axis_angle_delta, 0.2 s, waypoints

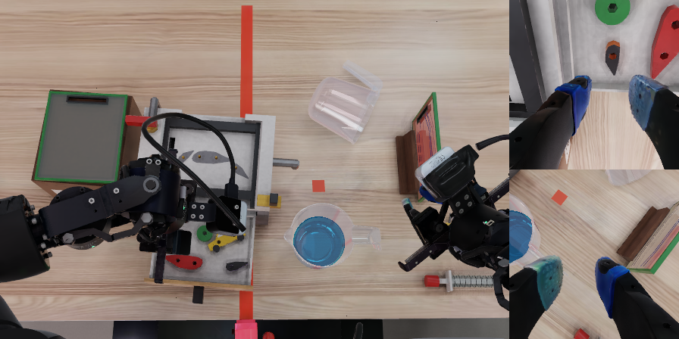R 222 -216 189, 53 34 -78, 59 -80 5, 21. L 204 94 114, 2 0 -100, -100 7 -2, 26. Camera 44 -13 896, 29 0 -96, -1 -100 0

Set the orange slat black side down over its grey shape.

right position: 0.1 0.0 0.0; rotation: -0.38 -0.13 0.92 1.0; gripper: 2.2
left position: -0.1 0.0 -1.1; rotation: -0.84 0.46 -0.30 0.3; gripper: 2.6
